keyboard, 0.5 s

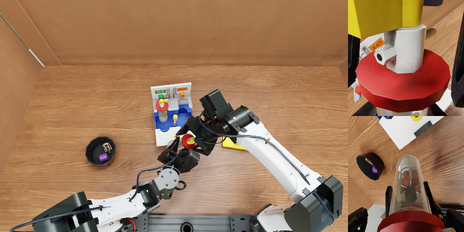R 40 706 272, -59 81 3, 68 52 -52, 76. L 21 737 273, 33 15 93, 76 55 -36, 38. Camera 923, -1 89 46, 100 1 0

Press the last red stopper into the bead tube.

R> d12 r30 w3 i3 j2 L> a1 x10
